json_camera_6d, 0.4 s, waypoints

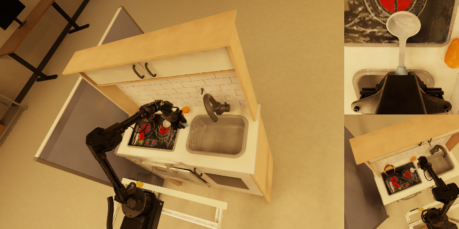R 44 41 882, 58 50 64, 26 -86 43, 19. Camera 744, -46 -49 -74
{"arm": {"position": [0.044, 0.041, 0.882], "rotation": [-0.770, 0.085, 0.632, 0.259, -0.864, 0.432], "gripper": 0.019}}

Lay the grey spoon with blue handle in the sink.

{"arm": {"position": [0.138, 0.061, 0.818], "rotation": [-0.556, -0.300, 0.775, 0.610, -0.781, 0.135], "gripper": 0.006}}
